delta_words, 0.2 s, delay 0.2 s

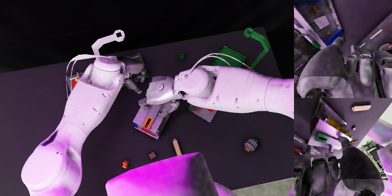R 24 939 251, -11 98 -13, 87 3 -49, 37, tips -52 -70 201, -48 -116 200, -28 -77 98, -6 -78 91, 12 -85 82. L -23 1001 360, 24 93 -28, 13 25 96, 30, tips -47 78 196, -47 116 196, -26 79 99, -6 81 93, 13 87 83. Camera 1059, 0 96 30, 100 0 0

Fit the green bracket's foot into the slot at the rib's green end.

R right 12 up 35 away 19 cw 6 tipleft 1 open 3t500500500i500500500 L right 0 tipaway 0 close 1t500500500i500500500
